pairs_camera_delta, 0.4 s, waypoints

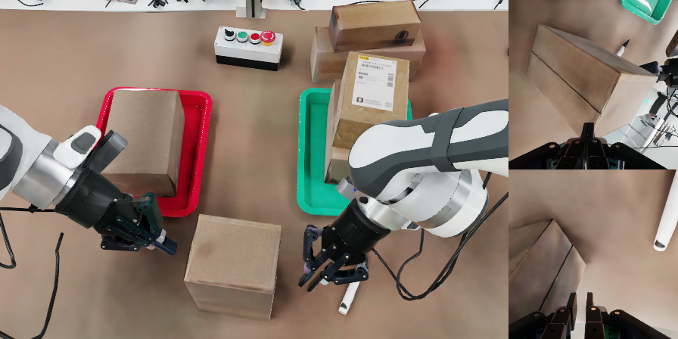R 97 194 754, -54 73 42, 80 60 -3, 13. L -134 118 665, 73 56 40, 68 -57 -46, 0. Camera 860, 0 -49 -87

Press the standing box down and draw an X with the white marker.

R: position x=+11 y=+0 z=-2 rotation rx=+5.3 ry=+7.4 rz=-3.7 grip=+5 | L: position x=+31 y=-10 z=-30 rotation rx=+3.6 ry=-0.9 rz=-2.9 grip=+1
